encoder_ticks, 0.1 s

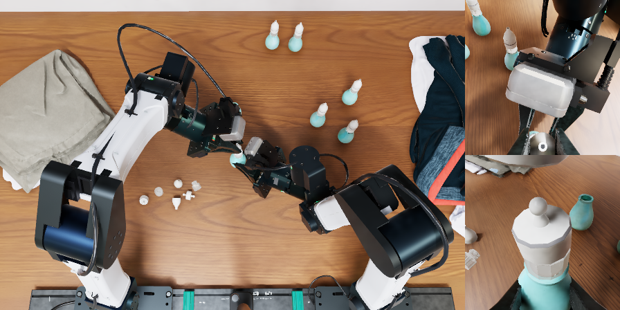R joints 28 108 24 59 -30 -12, 306 7 70, 47 81 -36, 86 -51 -1, 27. L joints -16 108 79 -57 54 80, 304 17 164, -18 -79 -59, -98 18 5, 18. Camera 24 30 908, 33 -1 -94, 0 -100 1
2364,3275,2326,2724,1709,1916,27,1863,3271,2949,1399,2662,2959,18

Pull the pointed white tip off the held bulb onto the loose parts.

2364,3275,2326,2724,1710,1916,16,1903,3292,2966,1374,2662,3035,4
